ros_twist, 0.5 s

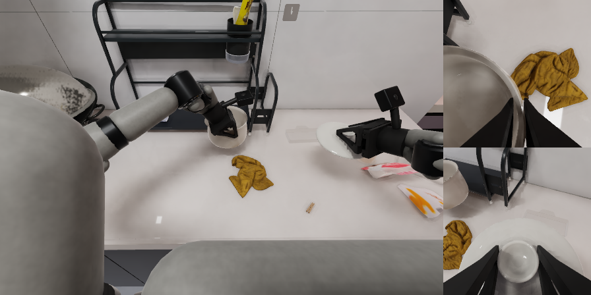R 448 -265 209, 81 37 -46, 41 -91 -1, 38. L 522 20 133, 9 -55 -83, -98 -19 1, 11. Base. Camera 62 58 550, 69 0 -72, 0 -100 0

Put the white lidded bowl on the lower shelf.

right_twist: {linear: {x: 0.019, y: 0.132, z: 0.006}, angular: {x: -0.02, y: 0.03, z: 0.05}}
right_gripper: {position: 0.000}
left_twist: {linear: {x: 0.113, y: 0.106, z: -0.038}, angular: {x: 0.02, y: 0.03, z: 0.13}}
left_gripper: {position: 0.000}
cmd_vel: {linear: {x: 0.000, y: 0.000}, angular: {z: 0.007}}
